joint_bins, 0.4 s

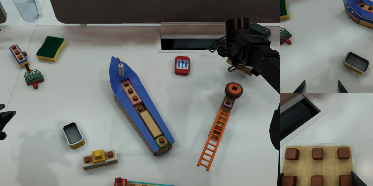R joints 5 132 112 -32 30 35, 587 -335 89, 54 -45 -71, -64 -77 0, 77. L joints 25 62 50 -38 39 40, 305 322 188, 67 -37 -64, -48 -88 0, 35. Camera -3 -8 719, 57 2 -82, 3 -100 0

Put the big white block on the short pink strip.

144 99 96 140 116 109 105 128 128 128 128 128 128 104
